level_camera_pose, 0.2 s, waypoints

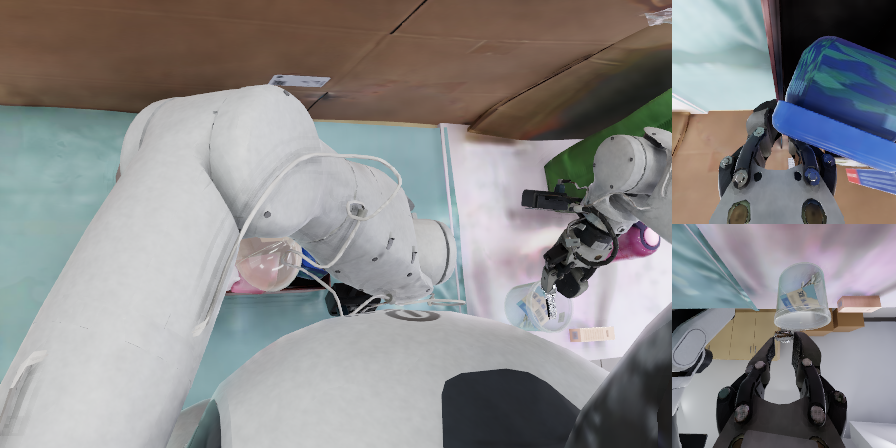R 712 844 94, 2 81 -59, 100 0 4, 23. L 331 867 186, -2 94 34, -100 1 -7, 3. Camera 972, 37 91 18, 93 -37 0
R678711273502581441600500504023 L583717297498594534400501493003

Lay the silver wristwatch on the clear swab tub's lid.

R680711273503581441600501506000 L582717297497594534400500492000
